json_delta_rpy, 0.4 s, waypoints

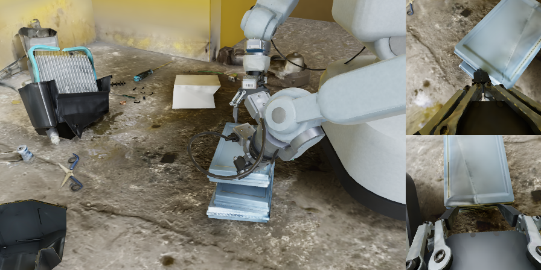R 261 -25 132, 9 48 -87, 95 -29 -7, 87. L 321 207 131, 22 -49 -84, -88 -47 4, 0. Camera 424 926 691, -2 -85 -52, -100 3 0

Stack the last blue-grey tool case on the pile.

{"right": {"position": {"x": 0.0, "y": 28.8, "z": 0.1}, "rotation": {"roll": 1.6, "pitch": -1.3, "yaw": 2.2}, "grip": 0.84}, "left": {"position": {"x": -17.6, "y": -20.3, "z": -3.7}, "rotation": {"roll": -3.9, "pitch": 0.8, "yaw": -1.1}}}
